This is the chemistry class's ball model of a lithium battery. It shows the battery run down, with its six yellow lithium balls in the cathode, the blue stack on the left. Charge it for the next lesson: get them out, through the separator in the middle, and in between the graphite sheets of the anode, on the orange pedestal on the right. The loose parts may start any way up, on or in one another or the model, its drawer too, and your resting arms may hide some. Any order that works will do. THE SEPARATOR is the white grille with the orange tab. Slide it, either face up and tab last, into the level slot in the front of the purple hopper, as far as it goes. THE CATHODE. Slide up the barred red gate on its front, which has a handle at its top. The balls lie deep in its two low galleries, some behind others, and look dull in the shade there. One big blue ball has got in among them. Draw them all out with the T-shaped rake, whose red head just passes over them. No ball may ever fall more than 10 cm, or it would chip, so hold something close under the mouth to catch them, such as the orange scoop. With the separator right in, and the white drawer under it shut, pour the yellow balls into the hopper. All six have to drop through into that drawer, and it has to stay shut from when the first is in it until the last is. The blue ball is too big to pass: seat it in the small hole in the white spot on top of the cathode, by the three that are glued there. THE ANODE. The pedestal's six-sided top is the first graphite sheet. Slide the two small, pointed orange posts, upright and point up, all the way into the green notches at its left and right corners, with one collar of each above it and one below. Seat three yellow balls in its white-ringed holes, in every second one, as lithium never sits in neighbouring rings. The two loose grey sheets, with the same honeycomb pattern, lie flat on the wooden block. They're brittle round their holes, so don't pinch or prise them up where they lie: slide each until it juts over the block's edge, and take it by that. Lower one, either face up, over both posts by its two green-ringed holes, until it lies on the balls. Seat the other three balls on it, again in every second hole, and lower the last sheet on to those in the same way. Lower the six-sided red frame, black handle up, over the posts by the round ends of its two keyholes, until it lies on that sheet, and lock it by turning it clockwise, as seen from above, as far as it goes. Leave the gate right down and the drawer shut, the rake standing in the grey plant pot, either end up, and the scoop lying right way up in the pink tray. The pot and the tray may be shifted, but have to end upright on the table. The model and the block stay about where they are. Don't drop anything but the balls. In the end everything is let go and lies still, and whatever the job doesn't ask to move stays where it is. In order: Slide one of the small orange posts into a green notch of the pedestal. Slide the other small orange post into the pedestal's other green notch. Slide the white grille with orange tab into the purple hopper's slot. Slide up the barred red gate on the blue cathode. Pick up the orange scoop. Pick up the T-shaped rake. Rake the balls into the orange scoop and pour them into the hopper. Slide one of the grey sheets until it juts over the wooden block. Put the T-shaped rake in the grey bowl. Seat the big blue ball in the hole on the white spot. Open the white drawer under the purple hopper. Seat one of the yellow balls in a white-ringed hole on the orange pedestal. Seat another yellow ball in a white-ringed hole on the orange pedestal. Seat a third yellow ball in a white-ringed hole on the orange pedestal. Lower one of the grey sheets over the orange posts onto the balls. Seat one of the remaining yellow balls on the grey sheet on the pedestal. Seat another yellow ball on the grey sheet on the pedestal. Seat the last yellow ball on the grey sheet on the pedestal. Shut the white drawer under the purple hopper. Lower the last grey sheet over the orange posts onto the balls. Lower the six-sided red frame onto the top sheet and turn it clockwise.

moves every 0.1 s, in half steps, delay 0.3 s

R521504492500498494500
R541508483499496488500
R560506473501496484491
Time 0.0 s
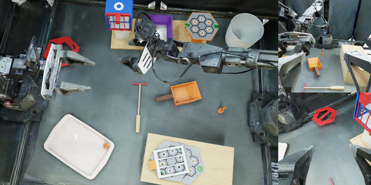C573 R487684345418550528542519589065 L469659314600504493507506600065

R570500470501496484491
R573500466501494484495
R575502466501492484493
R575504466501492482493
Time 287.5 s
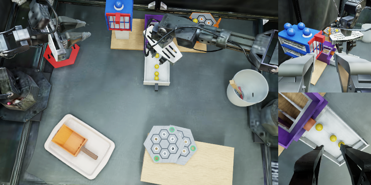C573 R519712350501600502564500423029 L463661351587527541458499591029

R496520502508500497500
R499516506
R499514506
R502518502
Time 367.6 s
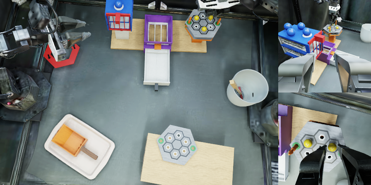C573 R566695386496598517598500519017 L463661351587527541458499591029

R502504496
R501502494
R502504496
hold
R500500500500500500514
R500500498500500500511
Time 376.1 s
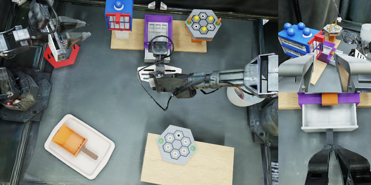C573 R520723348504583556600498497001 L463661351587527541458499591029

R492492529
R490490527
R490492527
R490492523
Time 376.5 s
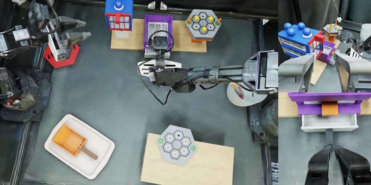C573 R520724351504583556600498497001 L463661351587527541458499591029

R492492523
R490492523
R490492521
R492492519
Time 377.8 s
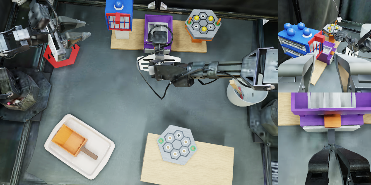C573 R520724355503583556600498498001 L463661351587527541458499591029

R499494510
R501496512
R501496510
R501496512
R501496510
R501494510
R503496512
R501494510
R503496510
R503496512
R503496510
R503496510
R502480496
R501462482
R501446462500500502500
R499434444498498504500
R496448430489486511506
R499472418477474516506
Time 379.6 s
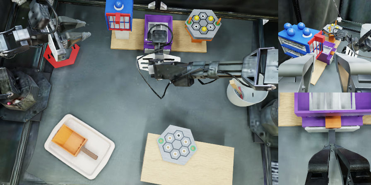C573 R520720355503582557600499496001 L463661351587527541458499591029

R503488419469468519506
R508494423468468521506
R512496431468470521506
R512498431468470521505
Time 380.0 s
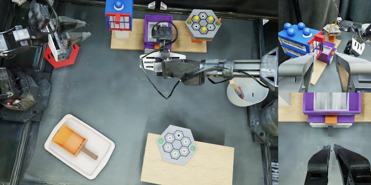C573 R520711348490586549599507507003 L463661351587527541458499591029

R510498427465470519500
R510500427465470519500
R510500427466472521500
R510498427464474521500
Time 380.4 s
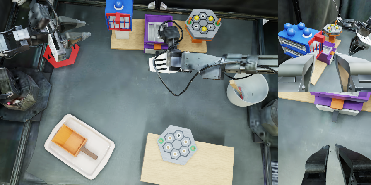C573 R521709342474591533596519522007 L463661351587527541458499591029

R508496427464474521506
R508496427462474521506
R508496425462474521506
R506494425462474521500
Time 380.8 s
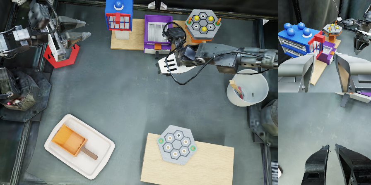C573 R523708336460591512587534535008 L463661351587527541458499591029

R508494423461474519500
R508494425461474519500
R508492425461472519505
R508492427461472519505
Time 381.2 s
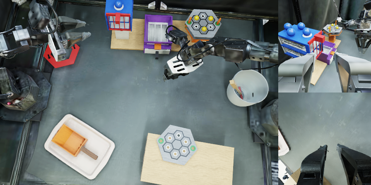C573 R525706329449585488575551543015 L463661351587527541458499591029

R508496425459472517505
R508496427459472517500
R510494427461470517500
R510496427461470517500
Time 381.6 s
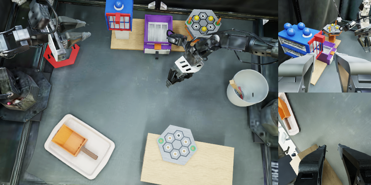C573 R527703321443574465560567545020 L463661351587527541458499591029

R510494427461470517500
R510492429459470517500
R510488431461470517500
R509484433461470519500
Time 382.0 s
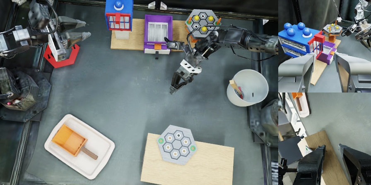C573 R529702314444560443544580541021 L463661351587527541458499591029

R505482437462470521500
R505482437464470521500
R505480439463470519500
R505480437464470521500
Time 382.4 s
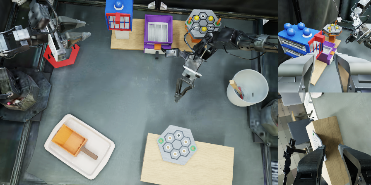C573 R532700305453540421526592530021 L463661351587527541458499591029

R507480435464468521500
R507480435464468521500
R505490437465470519500
R503500444469476515500
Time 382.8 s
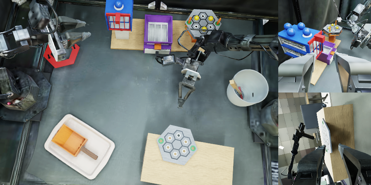C573 R534698300462523410513597519021 L463661351587527541458499591029

R500502452479484510500
R497506462486490505500
R496508470490496503500
R496510472492498501500
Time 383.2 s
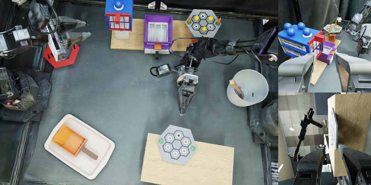C573 R536698294475506403502600505021 L463661351587527541458499591029

R496510472492498501500
R496512470492498501500
R496514470492498501500
R494508472494498500500
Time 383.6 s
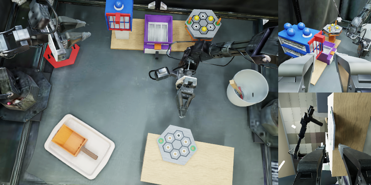C573 R536700293477503403500600503021 L463661351587527541458499591029

R496502472494498500500
R496498472494498500500
R496498472492498501500
R496496472492496501500
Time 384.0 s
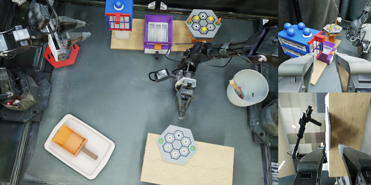C573 R536703293477503403500600503021 L463661351587527541458499591029

R498494472492496501500
R498496478494498500500
R499496488
R502498496
R504500496
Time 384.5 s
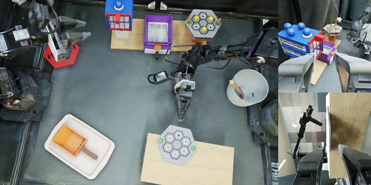C573 R535702290478501402499600501021 L463661351587527541458499591029

hold
hold
hold
hold
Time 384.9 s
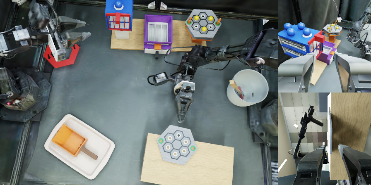C573 R535702289477500403499600500021 L463661351587527541458499591029

hold
R499500488
R496498480500498500500
R498500474
R496498478502498502500
R499498486
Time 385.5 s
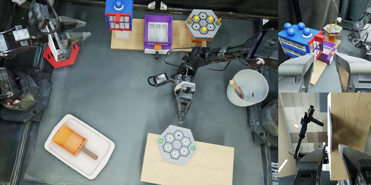C573 R535702288478499403500600499021 L463661351587527541458499591029

R497496490
R497494488
R495494486
R495494484
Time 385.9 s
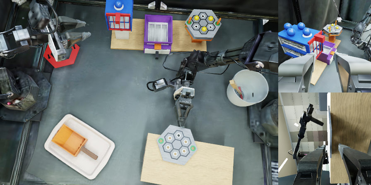C573 R535703284479499402500600499021 L463661351587527541458499591029

R495492490
R498492496
R498492500
R498492502
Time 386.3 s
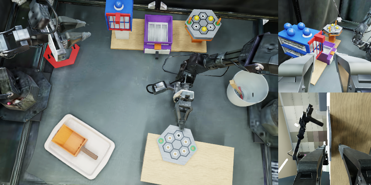C573 R535703282479499402500600499021 L463661351587527541458499591029

R498492502
R498492500
R498494500
hold
hold
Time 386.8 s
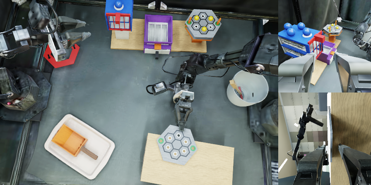C573 R535702282479500402500600500021 L463661351587527541458499591029

hold
hold
hold
R500500500498500498479
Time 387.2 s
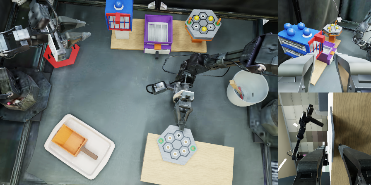C573 R534702282479500402499600500021 L463661351587527541458499591029

R500502500500500498479
R500500502500500500491
hold
hold
hold
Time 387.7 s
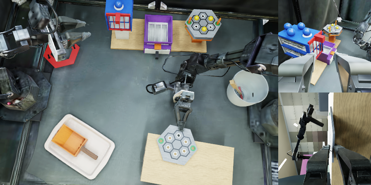C573 R534702282479500402499600500004 L463661351587527541458499591029

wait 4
R500478500
R500456500
R500440504506496503497
R502438506514492505497
R503446508527486508497
R501452510535480509497
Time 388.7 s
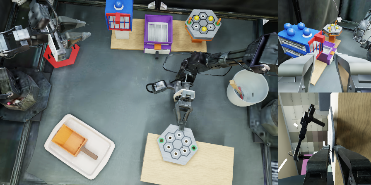C573 R535697282480501402500600501004 L463661351587527541458499591029

R499458512539478511497
R499460512539478513497
R499460514541482513497
R499460514545484510497
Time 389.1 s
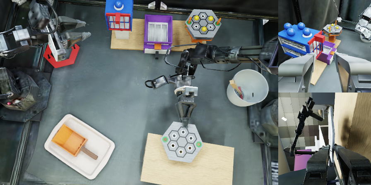C573 R536690283488516402497599516004 L463661351587527541458499591029

R497460514545486510497
R497460516545488510497
R497458518545490508497
R498460520547494508497
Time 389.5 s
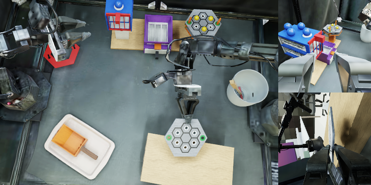C573 R537684286500542409489590542004 L463661351587527541458499591029

R498462524547498508497
R496462528547500508497
R499464532547502506497
R499468536547504504497
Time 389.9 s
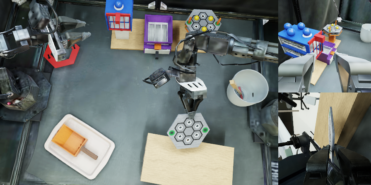C573 R539679289503563422485577562004 L463661351587527541458499591029

R499470538545508504497
R501474542544510502497
R502478546544512500497
R502482546544514500497
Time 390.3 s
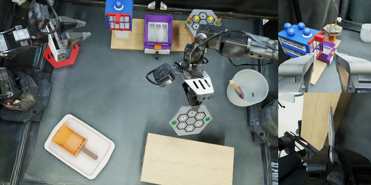C573 R541674296502584445486554583004 L463661351587527541458499591029

R502486548544514500497
R500486550544516498497
R502490550544516498497
R502490552544516498497
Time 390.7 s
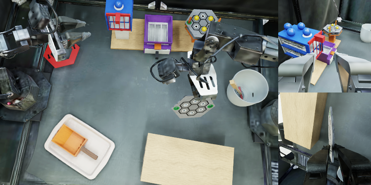C573 R543672303501594466493534594004 L463661351587527541458499591029

R502490552544516498497
R504492554544516498497
R506496554544516498497
R506496554544516498497
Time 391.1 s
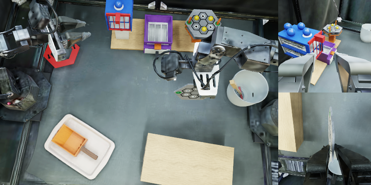C573 R545671313503600495504505600004 L463661351587527541458499591029

R508500553544516496497
R508500553544514496497
R509498555546514498497
R508498553546514498497
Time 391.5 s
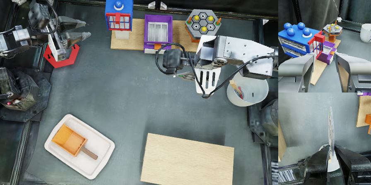C573 R547670322506598521514479597004 L463661351587527541458499591029

R508498553546512498497
R509496555546510498497
R509498557546508498497
R509498557548506498497
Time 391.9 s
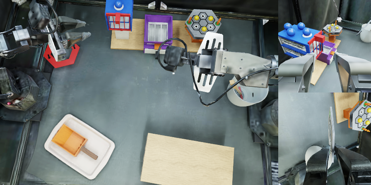C573 R550670330511590542520457588004 L463661351587527541458499591029

R507498558550504498497
R509498555550504496497
R507500556548502494497
R507500558548500494497
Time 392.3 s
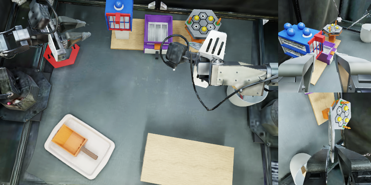C573 R553669340515575564524435572004 L463661351587527541458499591029

R505502558550496494497
R507504558549496492497
R509506559547494490497
R511510563547492488497
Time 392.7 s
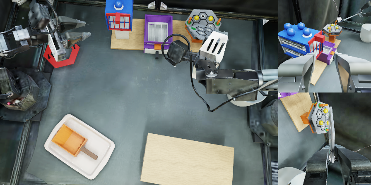C573 R555669349518555582522417551004 L463661351587527541458499591029

R511516563545488484497
R509522559543486482497
R506532554539480481497
R504538550534476479497
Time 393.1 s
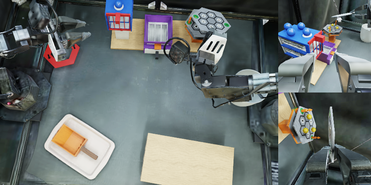C573 R558670358517529594516405527004 L463661351587527541458499591029

R501528534523482486497
R500532522513488491497
R497534514507492493497
R497538510506494496497
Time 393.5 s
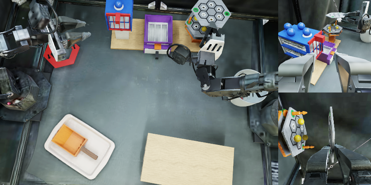C573 R560675367509507599503400506004 L463661351587527541458499591029

R499532510504496498497
R500526506
R500522504
R500524504
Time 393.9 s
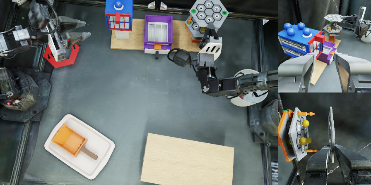C573 R560680369505502600500400502004 L463661351587527541458499591029

R500524504
R500524504
R500520502
R500514502
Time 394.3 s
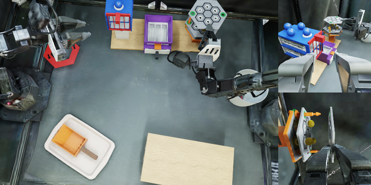C573 R560683369504502600499400502004 L463661351587527541458499591029

R502510504
R500508502
R500506502
R500504502
